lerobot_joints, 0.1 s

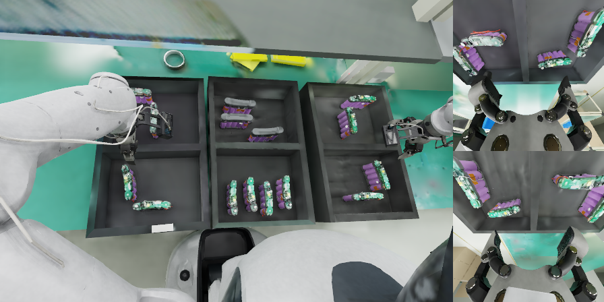R joints 51 -50 -99 -79 -49 -44 -15, 398 -517 216, 0 0 -100, 100 -2 0, 119. L joints -47 -52 78 -97 27 -39 -16, 396 362 217, 0 0 -100, -100 -2 0, 120. Camera 159 204 927, 28 -16 -95, -5 -99 15
{"right_j1.pos": 51.1, "right_j2.pos": -50.1, "right_j3.pos": -99.1, "right_j4.pos": -78.6, "right_j5.pos": -49.0, "right_j6.pos": -43.5, "right_j7.pos": -14.9, "right_grip.pos": 99, "left_j1.pos": -46.8, "left_j2.pos": -51.5, "left_j3.pos": 77.7, "left_j4.pos": -96.6, "left_j5.pos": 26.9, "left_j6.pos": -38.6, "left_j7.pos": -15.8, "left_grip.pos": 100}

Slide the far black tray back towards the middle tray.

{"done": true}
